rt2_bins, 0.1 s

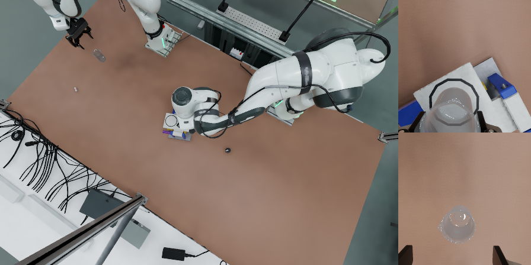R 319 -811 150, 0 0 -100, 100 -1 0, 89. L 434 28 151, 0 0 -100, 99 -15 0, 59. Camera 594 201 971, -16 -10 -98, -51 86 -1

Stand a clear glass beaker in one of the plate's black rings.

0 128 128 128 128 128 128 1 128 127 126 128 128 128 183
